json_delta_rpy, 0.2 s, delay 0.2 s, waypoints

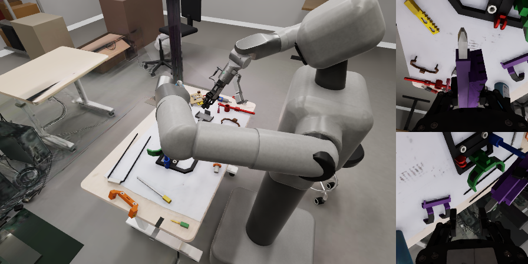R 416 -134 241, 37 45 -81, 16 83 54, 28. L 458 -5 214, -6 -41 -91, 96 23 -17, 24. Camera 95 614 844, 32 -65 -69, -90 -44 0

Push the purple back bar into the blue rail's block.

{"right": {"position": {"x": 1.5, "y": 43.3, "z": -34.4}, "rotation": {"roll": 1.9, "pitch": -4.7, "yaw": -4.1}, "grip": 0.42}, "left": {"position": {"x": 38.5, "y": 5.7, "z": -30.9}, "rotation": {"roll": 4.1, "pitch": -3.3, "yaw": -5.0}, "grip": 0.00}}
